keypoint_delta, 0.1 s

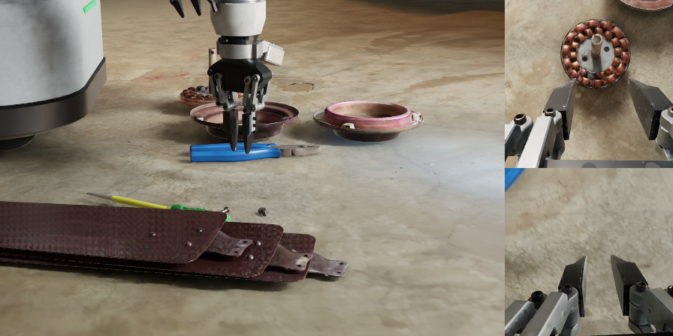R -17 304 1102, 1 100 1, 82 -1 -57, 23. L -124 167 1606, 32 90 -28, -65 0 -76, 45. Camera 363, 0 29 96, 100 0 0

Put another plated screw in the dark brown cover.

R496505465494500501500500494 L500500500497500496503500503
